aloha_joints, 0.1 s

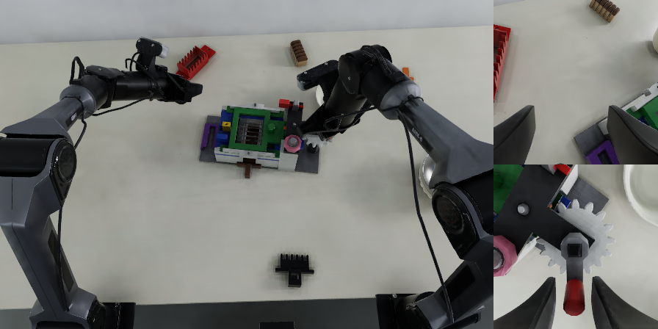R joints 22 106 -81 3 65 -6, 350 -160 145, 7 6 -100, 43 -90 -3, 28. L joints -2 122 -81 -72 41 81, 497 140 109, 44 -63 -64, -60 -73 31, 58. Camera -17 -1 830, 40 1 -92, -2 -100 -2
[-0.035, 2.129, -1.414, -1.262, 0.715, 1.417, 0.58, 0.380, 1.852, -1.421, 0.046, 1.136, -0.105, 0.28]

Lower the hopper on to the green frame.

[-0.017, 2.329, -1.631, -1.266, 0.567, 1.591, 0.57, 0.378, 1.799, -1.478, 0.039, 1.212, -0.098, 0.29]
